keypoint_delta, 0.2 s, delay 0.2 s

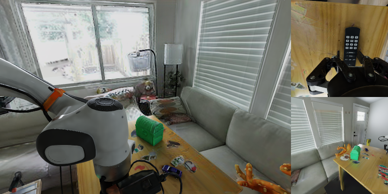R -86 464 270, 0 100 -1, -86 0 -50, 54. Camera 480, -1 37 93, 100 2 0

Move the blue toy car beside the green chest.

R534459526501501487498501516
